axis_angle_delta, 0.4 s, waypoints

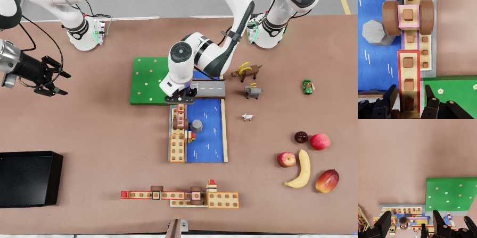R 462 -404 333, -1 48 -88, -100 0 1, 68. L 431 31 129, -1 0 -100, -5 -100 0, 48. Camera 855 34 1047, -33 -1 -94, 0 100 -2

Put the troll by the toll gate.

right position: 0.0 0.0 0.0; gripper: 6.8
left position: -0.2 0.8 5.7; rotation: 0.91 0.01 0.42 0.5; gripper: 4.8
